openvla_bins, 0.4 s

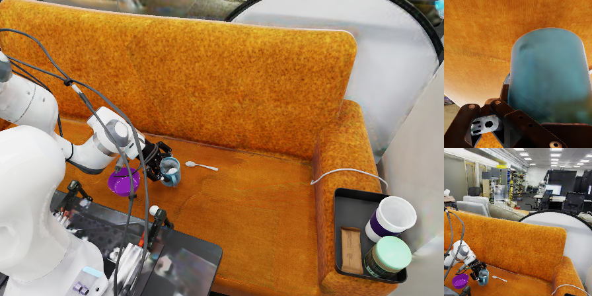R -186 89 1161, 65 58 49, 24 -77 60, 81. Camera 1065, 0 -61 -79

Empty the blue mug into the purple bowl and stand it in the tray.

66 118 119 143 93 189 119
